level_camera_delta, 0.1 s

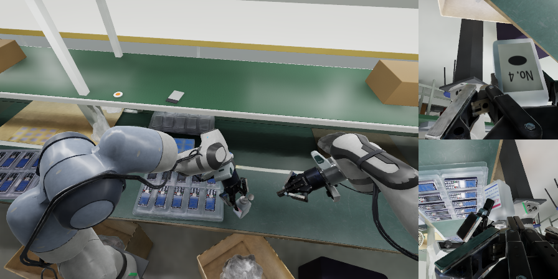R 292 702 346, -75 65 -12, 3 -15 -99, 4. L 147 793 339, 40 75 -53, 77 4 64, 52. Camera 987, 1 75 67, 100 -2 0

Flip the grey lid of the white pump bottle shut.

R472522518507471523496 L508496492500509495460
